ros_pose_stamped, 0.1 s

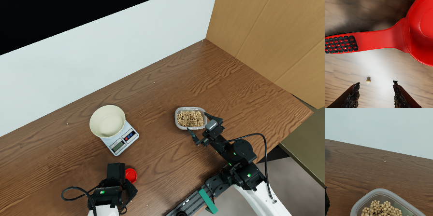R 242 -238 197, 99 9 -7, 10 -97 22, 92. L 182 151 59, -1 1 -100, 24 -97 -1, 25. Camera 138 9 771, 37 -25 -89, -55 -83 1
right_pose: {position: {x: 0.2415, y: -0.2382, z: 0.1972}, orientation: {x: 0.721, y: 0.112, z: 0.682, w: 0.046}}
right_gripper: {position: 0.0924}
left_pose: {position: {x: 0.1818, y: 0.1512, z: 0.0585}, orientation: {x: -0.992, y: -0.123, z: 0.006, w: 0.006}}
left_gripper: {position: 0.0251}

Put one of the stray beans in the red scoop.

right_pose: {position: {x: 0.2415, y: -0.2382, z: 0.1975}, orientation: {x: 0.721, y: 0.112, z: 0.682, w: 0.047}}
left_pose: {position: {x: 0.1685, y: 0.1522, z: 0.0533}, orientation: {x: -0.991, y: -0.130, z: 0.006, w: 0.006}}
left_gripper: {position: 0.0260}
